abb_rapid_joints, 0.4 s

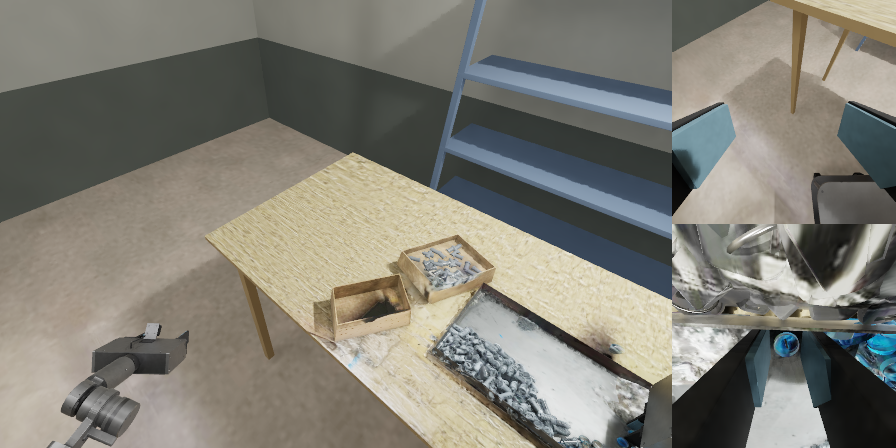R joints 109 -71 102 71 13 -94 -65, 265 -644 15, 0 -1 -100, -74 67 -1, 23. L joints -78 -89 106 -98 22 43 -24, 472 409 51, 73 3 -68, -1 -100 -5, 82. Torso joints 276. Base. Camera 72 -4 795, 74 -1 -67, -1 -100 0
T_ROB_R: MoveAbsJ [109.2,-71.4,102.1,70.9,12.7,-93.9,-64.7], vmax, fine, tool0;
T_ROB_R: g_MoveTo 23.5;
T_ROB_L: MoveAbsJ [-78.2,-89.5,106.4,-98.2,22.4,43.1,-23.5], vmax, fine, tool0;
T_ROB_L: g_MoveTo 82.0;
Set_torso [275.7];
Set_base [0.0,0.0,0.0];

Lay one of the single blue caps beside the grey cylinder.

T_ROB_R: MoveAbsJ [109.3,-71.5,102.1,70.8,12.7,-93.9,-64.9], vmax, fine, tool0;
T_ROB_R: g_MoveTo 0.0;
